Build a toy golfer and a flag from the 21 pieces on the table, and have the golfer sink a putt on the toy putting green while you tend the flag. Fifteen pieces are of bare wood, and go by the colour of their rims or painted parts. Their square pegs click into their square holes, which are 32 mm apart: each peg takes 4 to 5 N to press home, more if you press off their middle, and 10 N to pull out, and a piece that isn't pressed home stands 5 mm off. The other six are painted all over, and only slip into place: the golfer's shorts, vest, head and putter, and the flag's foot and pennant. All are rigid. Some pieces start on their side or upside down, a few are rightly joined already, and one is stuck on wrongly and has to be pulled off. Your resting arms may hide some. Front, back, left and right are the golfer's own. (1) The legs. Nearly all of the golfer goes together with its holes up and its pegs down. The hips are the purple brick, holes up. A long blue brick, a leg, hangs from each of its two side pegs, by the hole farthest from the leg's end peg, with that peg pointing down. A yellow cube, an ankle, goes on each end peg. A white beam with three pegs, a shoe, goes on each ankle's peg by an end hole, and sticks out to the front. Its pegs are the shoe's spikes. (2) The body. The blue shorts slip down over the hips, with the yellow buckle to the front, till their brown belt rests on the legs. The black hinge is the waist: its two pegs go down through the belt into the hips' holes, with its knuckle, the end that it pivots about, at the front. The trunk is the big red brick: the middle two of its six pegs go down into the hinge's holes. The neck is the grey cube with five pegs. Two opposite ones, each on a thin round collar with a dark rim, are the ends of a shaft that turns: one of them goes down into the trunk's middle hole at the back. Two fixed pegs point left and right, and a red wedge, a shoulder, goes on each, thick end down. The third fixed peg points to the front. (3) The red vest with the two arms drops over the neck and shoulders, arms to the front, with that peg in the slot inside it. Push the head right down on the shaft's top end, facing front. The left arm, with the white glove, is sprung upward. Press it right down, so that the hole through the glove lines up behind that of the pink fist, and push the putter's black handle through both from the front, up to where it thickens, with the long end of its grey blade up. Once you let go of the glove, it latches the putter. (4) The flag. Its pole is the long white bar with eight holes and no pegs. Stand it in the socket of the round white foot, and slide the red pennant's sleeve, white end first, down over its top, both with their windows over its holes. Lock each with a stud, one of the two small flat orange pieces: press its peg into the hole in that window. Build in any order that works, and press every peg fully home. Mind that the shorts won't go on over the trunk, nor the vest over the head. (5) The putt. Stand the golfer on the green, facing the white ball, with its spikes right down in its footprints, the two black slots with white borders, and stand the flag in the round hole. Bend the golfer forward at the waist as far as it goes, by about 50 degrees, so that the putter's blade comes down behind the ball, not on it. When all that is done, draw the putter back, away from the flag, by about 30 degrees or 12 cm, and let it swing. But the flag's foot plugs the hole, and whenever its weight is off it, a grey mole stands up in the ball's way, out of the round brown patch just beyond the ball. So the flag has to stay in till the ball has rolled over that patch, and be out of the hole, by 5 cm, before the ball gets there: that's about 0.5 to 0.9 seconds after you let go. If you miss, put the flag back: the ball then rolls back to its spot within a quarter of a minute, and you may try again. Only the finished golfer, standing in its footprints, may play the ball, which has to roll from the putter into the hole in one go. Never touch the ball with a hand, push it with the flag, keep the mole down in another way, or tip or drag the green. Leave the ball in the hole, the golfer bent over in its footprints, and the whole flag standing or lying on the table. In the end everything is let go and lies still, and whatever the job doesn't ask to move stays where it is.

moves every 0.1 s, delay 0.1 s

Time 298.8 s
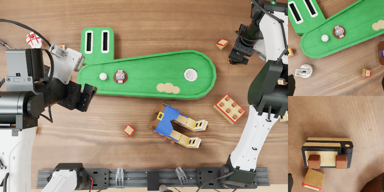C573 R585711359493600500460497408097 L456655309529583548590492458099

R512502504500502493500
R512500502500502493500
R512500503500501493500
R512500503500501493500
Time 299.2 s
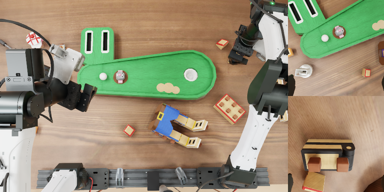C573 R585712359494600500459497409097 L456655309529583548590492458099

R512500503500501494500
R512500503500501494500
R512500503500501494500
R511500503500501494500
R511499503500501494500
R510498503501501494500
R509497504501500494500
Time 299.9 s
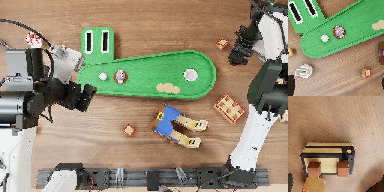C573 R585713359495600499459497409097 L456655309529583548590492458099

R509497504501501495500
R508497504501501495500
R508496504501500495500
R508496504501500495500
R508496504501500495500
R508496505502500496500
R508496505502500496500
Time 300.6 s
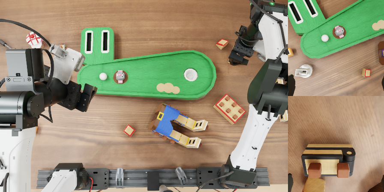C573 R586713359496600499459497409097 L456655309529583548590492458099

R506496504501500496500
R506497504501500496500
R506497505502500497500
R505496505502500497500
